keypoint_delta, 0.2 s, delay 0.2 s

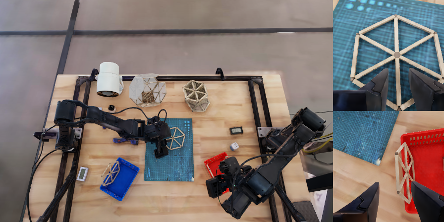R 197 900 134, -37 89 27, 90 26 35, 34. L -2 1036 336, 60 79 14, 23 0 -97, 21. Camera 1054, 0 91 42, 100 0 0

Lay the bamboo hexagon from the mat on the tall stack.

R500500500496499499504501502 L500507500500501496498501504
